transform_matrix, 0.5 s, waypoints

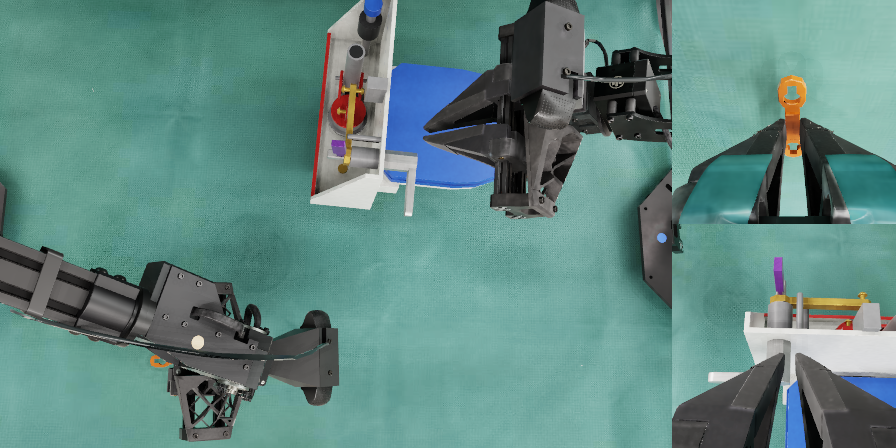R 49 -86 250, 6 78 -62, 100 -8 0, 2. L -147 155 35, -1 36 -93, -100 -4 0, 7. Camera -143 22 801, 20 -4 -98, 2 -100 4
right matrix: 0.050 0.997 0.061 0.049 0.621 -0.079 0.780 -0.086 0.783 -0.001 -0.623 0.250; gripper: 0.002
left matrix: 0.034 -0.999 -0.012 -0.147 -0.931 -0.036 0.363 0.155 -0.363 -0.002 -0.932 0.035; gripper: 0.007

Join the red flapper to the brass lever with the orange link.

right matrix: 0.050 0.997 0.060 0.049 0.620 -0.078 0.780 -0.086 0.783 -0.002 -0.622 0.250
left matrix: 0.039 -0.999 0.007 -0.107 -0.999 -0.039 0.018 0.141 -0.018 -0.007 -1.000 0.071; gripper: 0.000
